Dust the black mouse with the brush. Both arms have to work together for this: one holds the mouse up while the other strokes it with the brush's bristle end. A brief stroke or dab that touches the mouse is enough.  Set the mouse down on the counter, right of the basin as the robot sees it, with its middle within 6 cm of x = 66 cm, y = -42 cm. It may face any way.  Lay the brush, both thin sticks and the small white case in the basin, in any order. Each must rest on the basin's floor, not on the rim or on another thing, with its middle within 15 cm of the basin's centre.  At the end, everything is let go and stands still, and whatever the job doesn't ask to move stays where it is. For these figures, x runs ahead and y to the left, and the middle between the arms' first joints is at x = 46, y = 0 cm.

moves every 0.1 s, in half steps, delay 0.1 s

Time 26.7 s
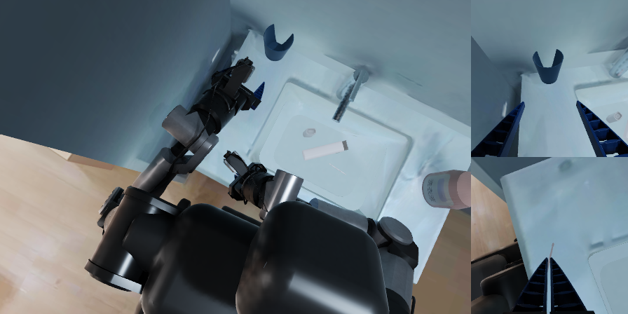C584 R504763264464590525570508571004e587704220 L514731332549553569582500443079e439714239

R505508493
R505508493
R505508493
R511494495498498499497
R517480497500496500497
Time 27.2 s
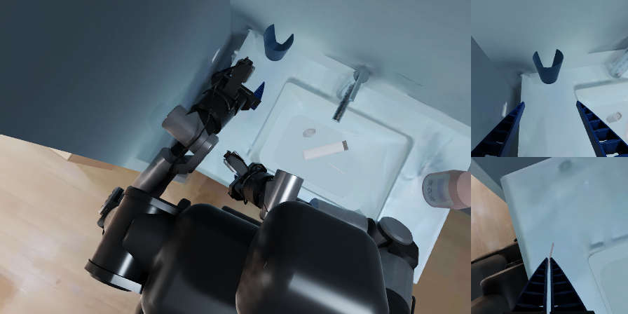C584 R505763264464590524570509571004e588703220 L514731332549553569582500443079e439714239

R547466509506494502497
R573460518510490503497e582452492
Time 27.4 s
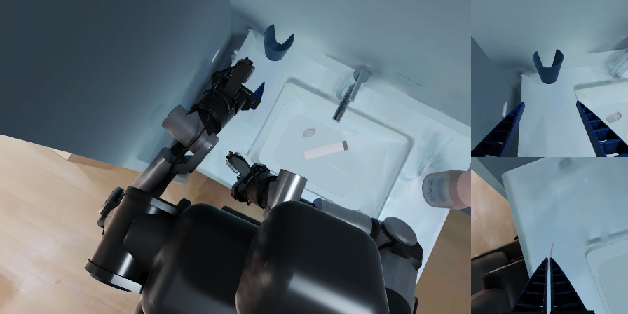C584 R508761263464590523568509572004e591702220 L514731332549553569582500443079e439714239

R606478524510490503497e601440472
R621492527510488503497
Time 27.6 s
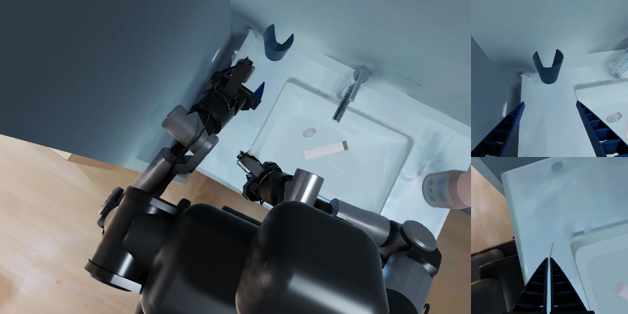C584 R516758265461589525565507576003e599697218 L514731332549553569582500443079e439714239

R632500525509492501497
R632502525510492503497
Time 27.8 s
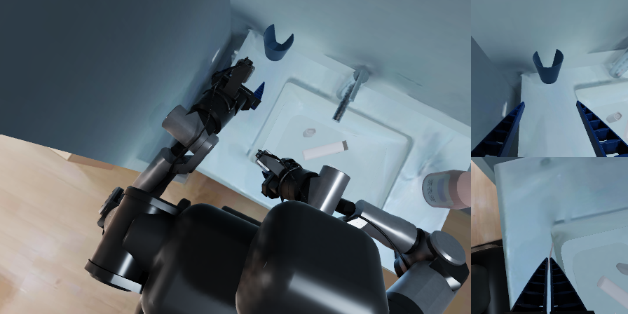C584 R528757267459587526561505579003e609690213 L514731332549553569582500443079e439714239

R633514524510492503497
R632524518509492501497e542456441
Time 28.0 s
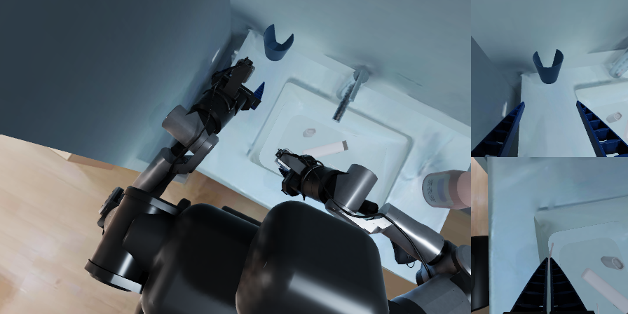C584 R541757270456586527557503582003e617683207 L514731332549553569582500443079e439714239

R621552510502498497497e518484454
R608576504497504493497
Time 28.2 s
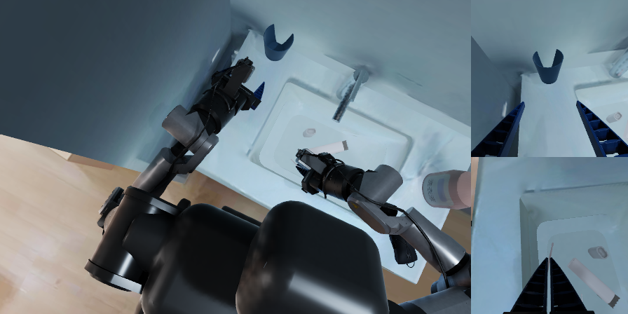C584 R553761271455585528554500584003e621679202 L514731332549553569582500443079e439714239

R585594492495504494497
R572602485493506493497
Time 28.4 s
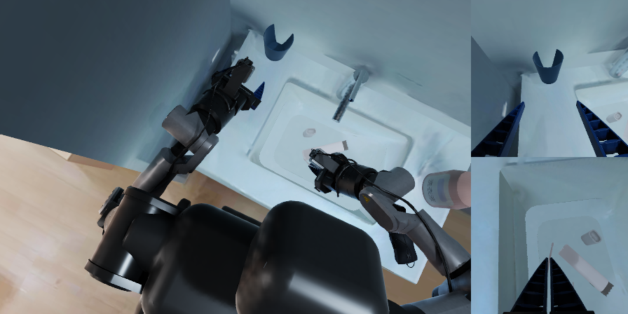C584 R564769272457586528554500584003e621680200 L514731332549553569582500443079e439714239

R550594484493506495497
R540582489496504495497
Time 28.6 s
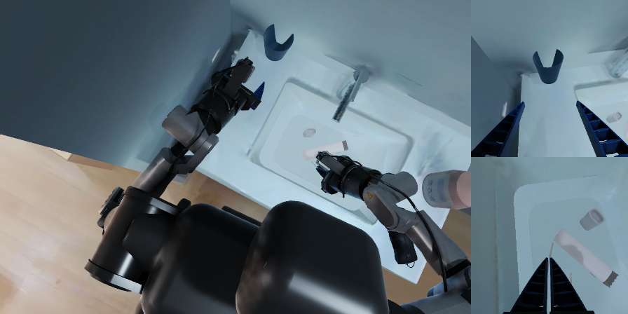C584 R571779271460588527556500583003e619682200 L514731332549553569582500443079e439714239

R516560494e476538500
R496546499e474536501
